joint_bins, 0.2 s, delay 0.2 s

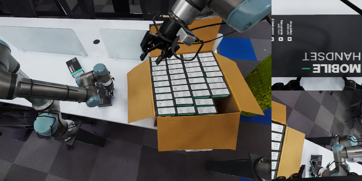R joints 136 -65 44 -81 -57 26, 278 68 505, -27 50 -82, -32 76 57, 71. L joints 35 -81 134 -143 -90 20, 342 370 20, 0 0 -100, 96 26 0, 71. Camera -62 20 879, 46 18 -87, 19 -98 -10

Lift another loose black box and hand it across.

128 128 128 128 128 128 208 130 125 132 127 128 128 209
